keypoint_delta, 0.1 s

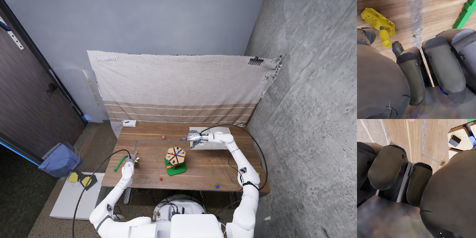R 87 1038 664, -33 94 8, 77 31 -55, 92, tips -25 -114 238, -28 -220 238, 4 -138 136, 28 -137 128, 36 -151 114. L -378 1278 614, -1 100 2, -55 -2 83, 27, tips -54 150 220, -52 185 222, -24 140 124, -1 144 121, 16 150 113. Camera 1317, 1 74 67, 100 -1 0

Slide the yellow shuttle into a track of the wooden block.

R500500500497498503503501498t500500500i500500500m500500500r500500500l500500500 L500500499514501478484500524t505509496i504489496
